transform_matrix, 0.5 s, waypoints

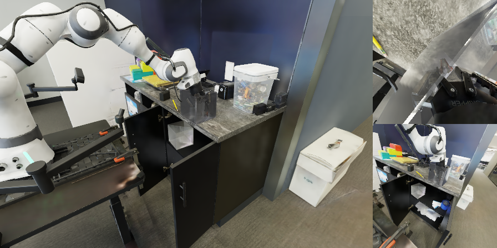R 802 -24 48, 30 -15 -94, 70 -64 32, 55. Camera 204 -797 497, 46 74 -49, 84 -54 -2
matrix: 0.650 0.700 0.296 0.802 0.756 -0.636 -0.155 -0.024 0.080 0.324 -0.943 0.048; gripper: 0.055

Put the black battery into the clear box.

matrix: 0.649 0.701 0.295 0.802 0.756 -0.635 -0.155 -0.024 0.079 0.324 -0.943 0.082
